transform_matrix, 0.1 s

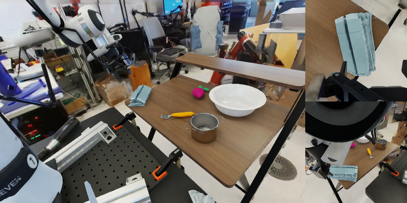R 441 387 139, 17 -27 -95, -51 80 -32, 88. Camera 177 -334 425, 42 74 -53, 81 -57 -15
matrix: -0.844 -0.508 0.172 0.441 -0.536 0.800 -0.268 0.387 -0.001 -0.318 -0.948 0.139; gripper: 0.088

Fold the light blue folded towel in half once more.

matrix: -0.842 -0.514 0.162 0.439 -0.539 0.801 -0.261 0.385 0.004 -0.307 -0.952 0.143
